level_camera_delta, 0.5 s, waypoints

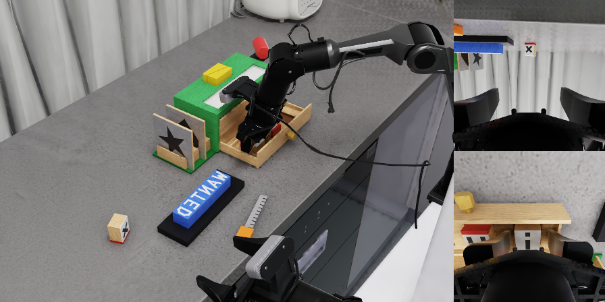R 60 771 985, -21 97 15, -59 0 -81, 53. L -5 701 582, -78 14 61, -61 3 -79, 89. Camera 806, 0 63 78, 100 0 0

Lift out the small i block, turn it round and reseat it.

R500499500500500500447 L500500500500500500500
